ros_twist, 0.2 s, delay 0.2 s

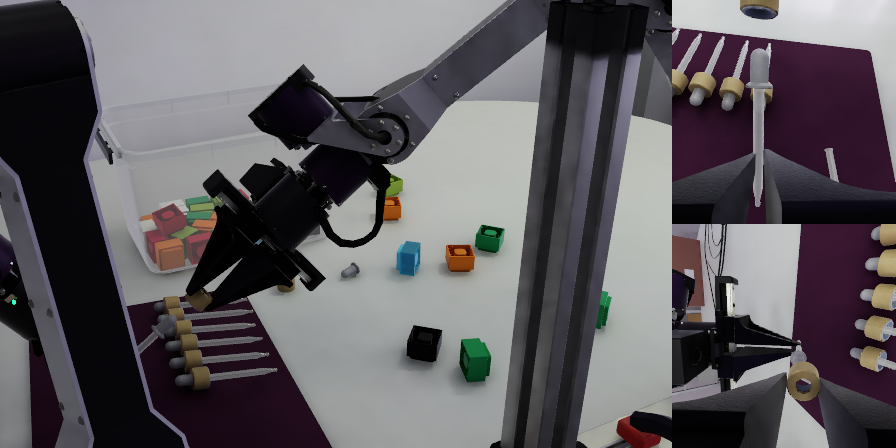R 274 159 113, 5 80 -60, 0 -60 -80, 20. L 280 253 60, -3 -58 -81, -100 4 1, 5. Camera -355 355 518, 79 -42 -46, -47 -88 0

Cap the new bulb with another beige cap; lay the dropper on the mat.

right_twist: {linear: {x: 0.002, y: 0.024, z: -0.012}, angular: {x: 0.03, y: 0.00, z: -0.02}}
right_gripper: {position: 0.000}
left_twist: {linear: {x: 0.000, y: 0.000, z: 0.000}, angular: {x: 0.00, y: 0.00, z: 0.00}}
left_gripper: {position: 0.000}
